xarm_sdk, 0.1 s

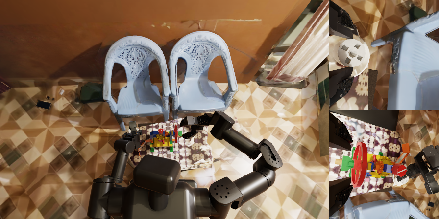R 403 -124 302, -3 58 -81, 99 15 7, 55. L 459 248 75, 51 27 -82, 27 -95 -14, 59. Camera 35 -27 1405, 43 2 -90, 2 -100 -1
right.set_servo_cartesian([402.8, -124.0, 301.5, 174.8, -35.2, 101.9])
right.set_gripper_position(570)
left.set_servo_cartesian([459.1, 247.9, 74.9, -170.1, -33.9, 10.3])
left.set_gripper_position(605)

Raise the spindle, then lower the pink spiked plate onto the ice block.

right.set_servo_cartesian([402.8, -89.6, 333.2, 174.4, -26.1, 106.6])
right.set_gripper_position(569)
left.set_servo_cartesian([460.9, 276.2, 109.9, -170.8, -35.8, 9.7])
left.set_gripper_position(177)
